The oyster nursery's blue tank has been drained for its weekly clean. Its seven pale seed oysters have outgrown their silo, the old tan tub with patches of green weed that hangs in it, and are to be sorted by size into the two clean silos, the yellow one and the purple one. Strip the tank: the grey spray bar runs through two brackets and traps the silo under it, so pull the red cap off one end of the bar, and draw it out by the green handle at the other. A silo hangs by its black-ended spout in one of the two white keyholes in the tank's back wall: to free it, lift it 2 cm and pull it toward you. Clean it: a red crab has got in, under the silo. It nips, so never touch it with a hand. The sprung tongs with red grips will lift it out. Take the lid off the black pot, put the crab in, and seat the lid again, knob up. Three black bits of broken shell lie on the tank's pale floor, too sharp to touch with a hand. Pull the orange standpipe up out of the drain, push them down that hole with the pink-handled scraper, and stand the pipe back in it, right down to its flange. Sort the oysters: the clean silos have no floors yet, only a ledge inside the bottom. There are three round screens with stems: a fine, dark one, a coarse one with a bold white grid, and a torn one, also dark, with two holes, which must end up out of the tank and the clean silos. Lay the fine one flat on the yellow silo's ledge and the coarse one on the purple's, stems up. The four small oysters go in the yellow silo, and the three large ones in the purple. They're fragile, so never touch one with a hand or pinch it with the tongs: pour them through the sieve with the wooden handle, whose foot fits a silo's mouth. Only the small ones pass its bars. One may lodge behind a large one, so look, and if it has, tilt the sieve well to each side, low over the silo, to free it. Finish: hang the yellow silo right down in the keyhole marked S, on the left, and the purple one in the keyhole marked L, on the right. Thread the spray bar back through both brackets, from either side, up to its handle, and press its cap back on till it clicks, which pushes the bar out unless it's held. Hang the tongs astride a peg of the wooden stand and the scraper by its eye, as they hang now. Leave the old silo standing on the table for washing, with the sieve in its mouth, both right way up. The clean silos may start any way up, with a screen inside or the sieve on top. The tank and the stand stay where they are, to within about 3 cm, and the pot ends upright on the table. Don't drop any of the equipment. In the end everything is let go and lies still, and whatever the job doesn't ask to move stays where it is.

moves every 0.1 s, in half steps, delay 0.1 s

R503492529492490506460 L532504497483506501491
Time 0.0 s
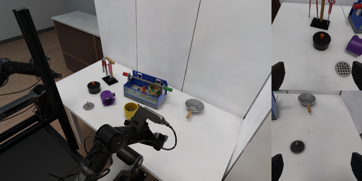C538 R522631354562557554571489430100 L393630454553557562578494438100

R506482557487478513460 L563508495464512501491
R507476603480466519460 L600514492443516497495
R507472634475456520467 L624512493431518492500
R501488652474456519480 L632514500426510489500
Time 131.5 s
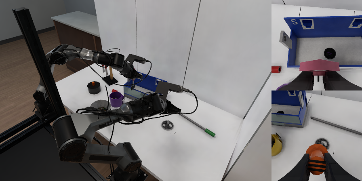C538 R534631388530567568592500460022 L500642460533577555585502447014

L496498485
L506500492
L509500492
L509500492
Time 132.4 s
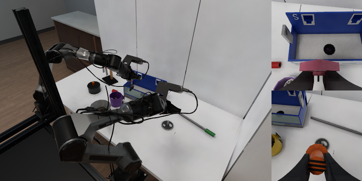C538 R534631388530567568592500460022 L499642458534576555585500447014

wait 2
R510490528493496511490 L478496521500504500490
R517480556487492519490 L456492541500506500490
R529474598480492527490 L419494559500514503490
R535480627473492530490 L391498572498520504490
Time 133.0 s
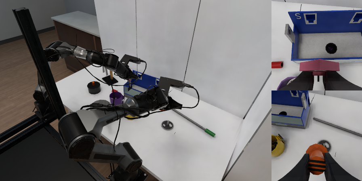C538 R536627395522572566593504464022 L493641462536577553583499444014

R528498643470496527490 L377518571495528507490
R517512649470498520490 L373536563489532506490
R500526648473502512490 L386554566487538503490
R490534645475504508490 L397564570486540501490
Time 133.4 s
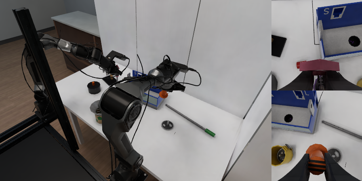C538 R539629417510583555593511466022 L474644472541579546575500434014

R477542641480504504490 L419564590492536496490
R467546639482506500490 L440554594496530493490
R476532590489504499490 L464534576502520490490
R468536586490506498490 L471524584511510491490
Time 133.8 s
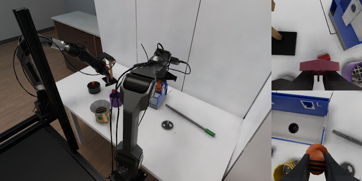C538 R535636440508589545593509464022 L459654486548582532561495421014

R457542595491506495490 L465524596515502496490
R440552612491508492490 L463522590515496496490
R424562615492506491490 L466516575512496495490
R430572591495506491490 L480510542507496496490
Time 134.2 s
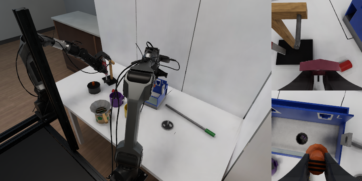C538 R526644457511591540593505462022 L454657500552578536558499419014

R442576571498506491490 L491508520
R469580544501506494490 L495508509
R491576530503506495490 L497508505
R502566519505504496490 L497508503
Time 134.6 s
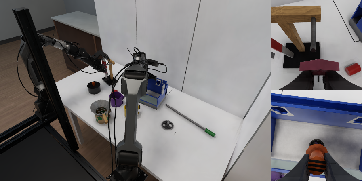C538 R517658466515592536592501460022 L453657503553576538558501419014

R506562511 L497508503
R505540506 L497506503
R505520503 L497504503
R505506503
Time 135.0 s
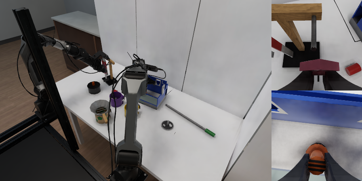C538 R517666468516592537591500459022 L453658503553576538559500419014

R505502503
R505502503
R504502502
R504502502
